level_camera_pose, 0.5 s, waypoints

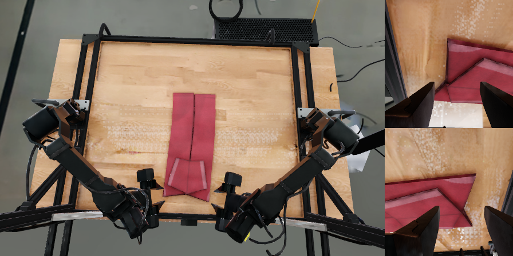R 85 848 -39, -55 83 11, -23 -2 -97, 39. L -103 849 -29, 55 83 9, -14 -1 99, 39. Camera 913, 1 97 25, 100 -1 0
R521712240445583511477498403039 L474712243555583509486499599039

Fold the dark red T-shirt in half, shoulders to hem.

R523712239437576516475500403040 L472711242563576512484498599040
